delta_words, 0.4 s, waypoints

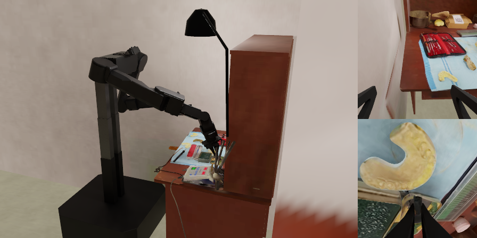R 205 782 1566, 31 95 -8, 93 -29 23, 9. L 40 680 2014, 88 35 -30, -33 2 -94, 99. Camera 804, 0 34 94, 100 0 0

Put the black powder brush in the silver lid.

R up 55 tipright 2 close 9 L near 1 tipaway 0 close 1
